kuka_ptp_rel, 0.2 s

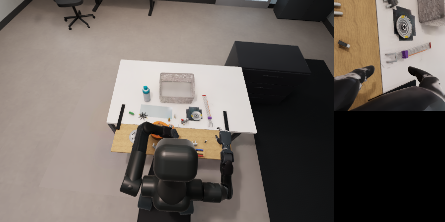R joints -7 -31 -16 -31 -54 5 34, 428 -323 176, 62 32 -72, 77 -6 63, 48, tips -17 87 169, -16 156 178, -33 104 137, -39 104 115, -53 104 115. L joints -88 8 -116 14 97 -6 51, 311 -98 38, 38 -33 -86, -93 -12 -36, 35, tips 42 105 149, 42 165 146, 50 116 106, 63 116 91, 86 113 82. Camera -88 29 1286, 52 3 -86, 8 -100 2

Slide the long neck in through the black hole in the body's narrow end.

R: GRIP(50.6)
L: PTP_REL {A1 0.18, A2 -0.14, A3 -0.11, A4 0.09, A5 0.06, A6 0.01, A7 -0.05}
L: GRIP(16.9)
